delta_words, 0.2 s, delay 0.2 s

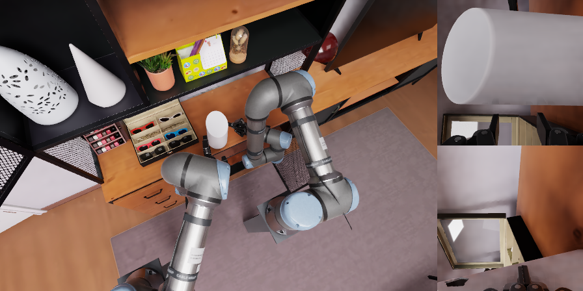R 58 999 543, -86 27 43, 18 95 -25, 0. L -66 1000 453, -14 13 98, 8 99 -12, 44. Camera 644, 0 92 39, 100 0 0

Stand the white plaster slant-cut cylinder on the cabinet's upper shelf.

R left 5 near 1 tipaway 0 open 1 L right 3 away 4 tipaway 0 open 1
